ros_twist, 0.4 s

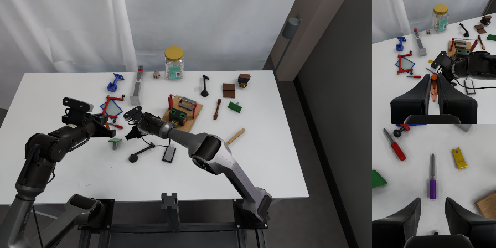R 344 149 60, 37 28 -89, 59 -81 -1, 34. L 235 219 336, 74 -24 -63, -32 -95 -1, 9. Camera -142 -38 951, 50 -1 -87, -1 -100 1

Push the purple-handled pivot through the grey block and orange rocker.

right_twist: {linear: {x: 0.016, y: 0.016, z: -0.044}, angular: {x: -0.02, y: 0.02, z: 0.00}}
right_gripper: {position: 0.035}
left_twist: {linear: {x: 0.000, y: 0.000, z: 0.000}, angular: {x: 0.00, y: 0.00, z: 0.00}}
left_gripper: {position: 0.000}
